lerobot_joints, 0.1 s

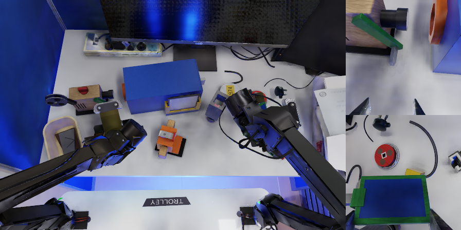R joints 30 71 65 -67 36 105, 266 -273 180, 46 -40 -79, -89 -25 -39, 70. L joints -49 80 46 -32 -42 -52, 280 160 91, 68 22 -70, 23 -97 -8, 41. Camera 7 -2 856, 37 -3 -93, -2 -100 3
{"right_j1.pos": 29.6, "right_j2.pos": 71.2, "right_j3.pos": 65.0, "right_j4.pos": -67.2, "right_j5.pos": 36.4, "right_j6.pos": 105.4, "right_grip.pos": 80, "left_j1.pos": -49.3, "left_j2.pos": 80.3, "left_j3.pos": 46.3, "left_j4.pos": -32.1, "left_j5.pos": -42.4, "left_j6.pos": -51.7, "left_grip.pos": 47}

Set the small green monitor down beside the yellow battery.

{"right_j1.pos": 38.9, "right_j2.pos": 71.1, "right_j3.pos": 57.7, "right_j4.pos": -67.8, "right_j5.pos": 44.5, "right_j6.pos": 107.5, "right_grip.pos": 33, "left_j1.pos": -50.0, "left_j2.pos": 81.6, "left_j3.pos": 37.7, "left_j4.pos": -14.4, "left_j5.pos": -51.0, "left_j6.pos": -40.3, "left_grip.pos": 40}
